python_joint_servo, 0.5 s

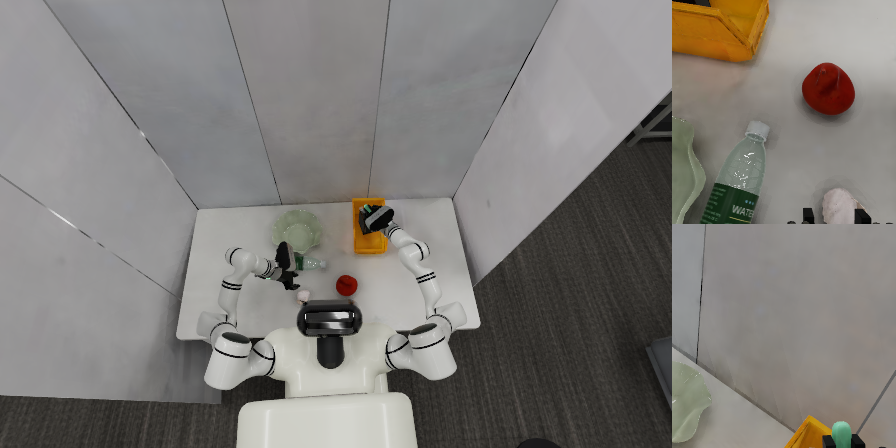R joints 26 107 -91 -87 -142 -45 154, 558 -157 226, 79 36 -50, 53 -80 27, 15. L joints -27 -108 86 96 127 103 -127, 315 133 133, 7 -41 -91, -99 -17 0, 37. Camera -120 -20 1400, 47 -1 -88, -4 -100 -1
right.servo_j([0.456, 1.873, -1.590, -1.517, -2.471, -0.791, 2.692])
right.gripper.move(0.015)
left.servo_j([-0.479, -1.880, 1.495, 1.673, 2.221, 1.794, -2.223])
left.gripper.move(0.037)

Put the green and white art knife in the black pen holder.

right.servo_j([0.567, 1.888, -1.501, -1.174, -2.134, -0.547, 2.563])
right.gripper.move(0.000)
left.gripper.move(0.036)
